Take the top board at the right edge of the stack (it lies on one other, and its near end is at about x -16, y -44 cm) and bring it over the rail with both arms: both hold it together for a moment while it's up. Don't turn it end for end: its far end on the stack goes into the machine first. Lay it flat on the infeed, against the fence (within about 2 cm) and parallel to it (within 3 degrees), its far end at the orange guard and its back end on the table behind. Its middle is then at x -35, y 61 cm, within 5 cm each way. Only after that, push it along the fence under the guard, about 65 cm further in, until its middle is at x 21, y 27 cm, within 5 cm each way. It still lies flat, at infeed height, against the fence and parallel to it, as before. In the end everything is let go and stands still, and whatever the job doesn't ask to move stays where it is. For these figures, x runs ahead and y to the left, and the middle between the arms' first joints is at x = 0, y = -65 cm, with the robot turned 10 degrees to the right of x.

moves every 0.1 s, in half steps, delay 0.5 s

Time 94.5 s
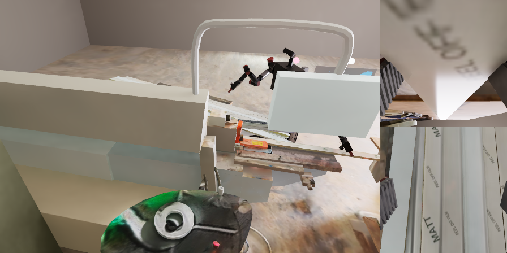C533 R611773844453582531556501583070e686754858 L816793600559579485524501597058e803757669

L526496488
L526496488
L526498488
L526498488
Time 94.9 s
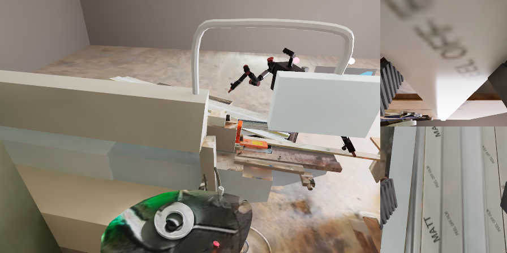C533 R611773844453582531556501583070e686754858 L820793599559579485524501597058e804757670

L521496483500498498490
L516496476
L514496474
L514496476
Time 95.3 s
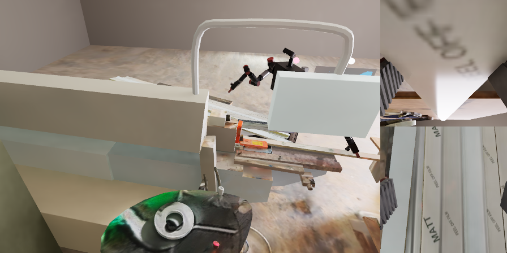C533 R611773844453582531556501583070e686754858 L826793596559579485524501597058e805755670

L514494476
L514496476500498500490
L514496474
L507496485
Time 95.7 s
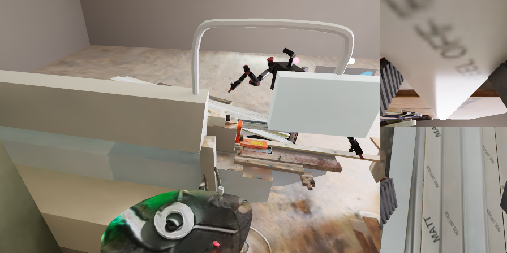C533 R611773844453582531556501583070e686754858 L830793592559579485523501597058e804753668

L499496484
L496496475
L495496471498498498490
L494496473
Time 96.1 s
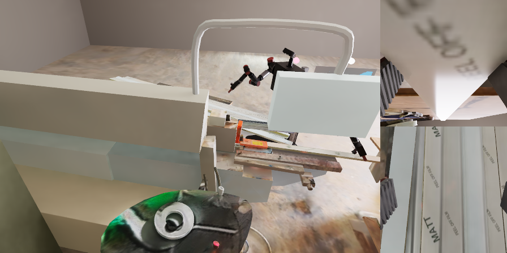C533 R611773844453582531556501583070e686754858 L833793587559579486522500597058e802750665

L492496472
L493496470500498500490
L493494470
L495494483
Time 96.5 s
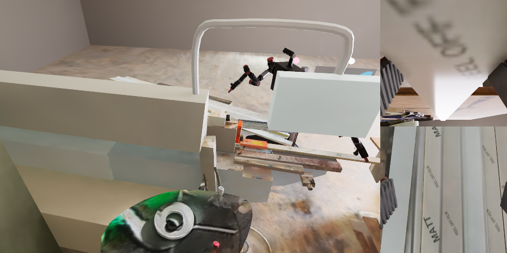C533 R611773844453582531556501583070e686754858 L833793583559579487521500598058e799747661

L496500485
L497508481
L497506483498498498490
L498502489
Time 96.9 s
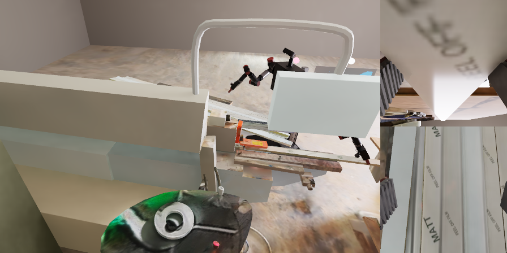C533 R611773844453582531556501583070e686754858 L832793576559579488520500598058e792742656

L499502494
L500502498
L500502498
L500504498
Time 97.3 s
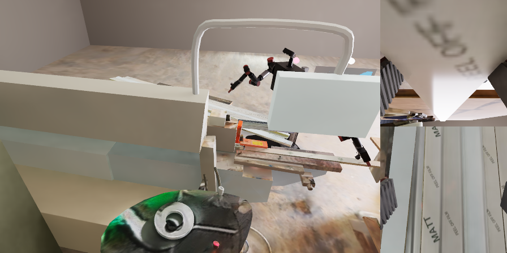C533 R611773844453582531556501583070e686754858 L831795574560579488519501598058e788740654

L496502499
L494502501
L493502503
L489500502
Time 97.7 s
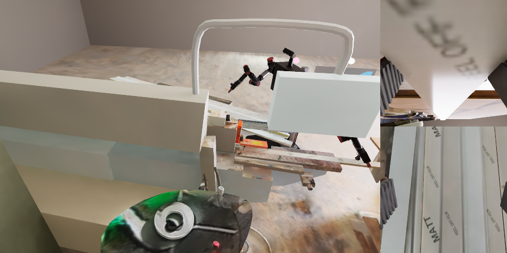C533 R611773844453582531556501583070e686754858 L831795573560579488519501598058e785739653

L486498502
L483498503
L483500503
L484500501
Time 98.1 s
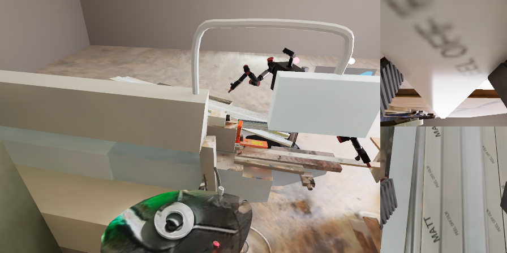C533 R611773844453582531556501583070e686754858 L831795573561578487519501598058e785739653

L486500502
L492500501
L492500501
L489498502
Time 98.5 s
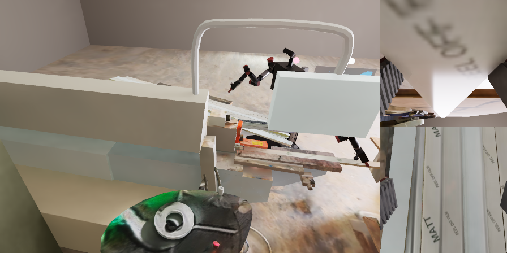C533 R611773844453582531556501583070e686754858 L828795574562578488519500598058e786740653

L489498502
L490500500
L492500501
L492500501
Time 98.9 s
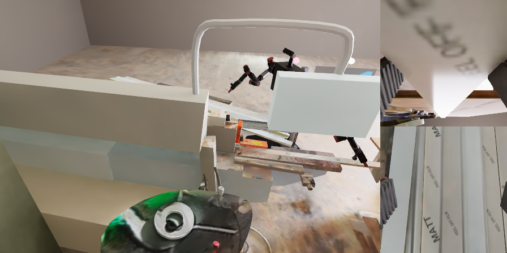C533 R611773844453582531556501583070e686754858 L826795574562578488519500598058e786740653

L494500501
L494498501
L492498501
L494500501
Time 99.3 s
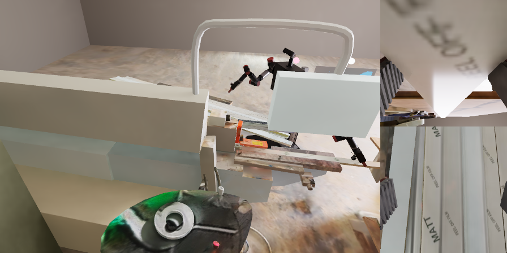C533 R611773844453582531556501583070e686754858 L824795574562578488519500598058e786741653

L496500501
L494500501
L494498499
L494498499
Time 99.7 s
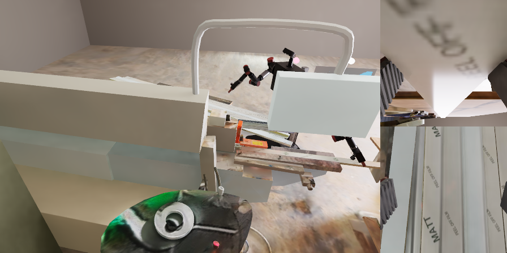C533 R611773844453582531556501583070e686754858 L823795575562578488519500598058e786741653

L494498501
L494498501
L494500501
L494500501
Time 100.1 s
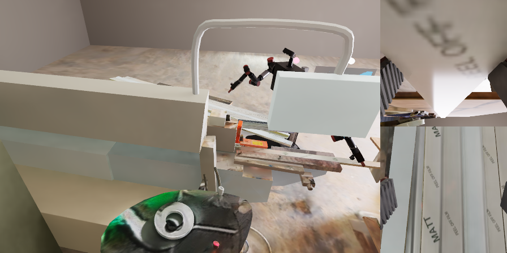C533 R611773844453582531556501583070e686754858 L822795575562578488519500598058e786741653

L494500499
hold
hold
hold
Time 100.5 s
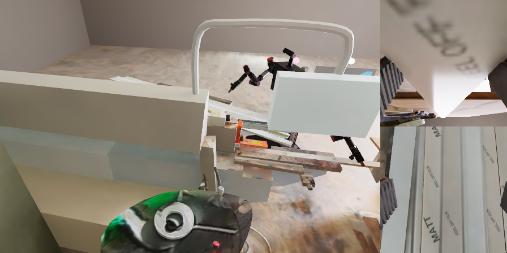C533 R611773844453582531556501583070e686754858 L821795575562578488519500598058e786741653

hold
L492496501
L488496502
L479498505501500504490
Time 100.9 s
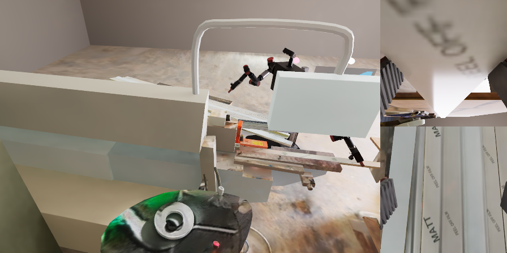C533 R611773844453582531556501583070e686754858 L820795575562578488519500598058e786741653

L472498508503500509490
L472498508502500511490
L472500508500500510490
L472500508501500508490
L472500508503500509490
L472498508502500511490
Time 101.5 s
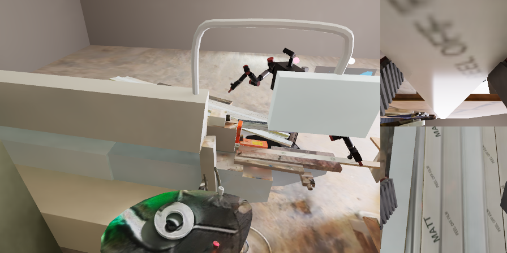C533 R611773844453582531556501583070e686754858 L817795576560579488519500598058e785741653

L474498508501500508490
L473500506501500508490
L473500506501500508490
L470500507501500508490
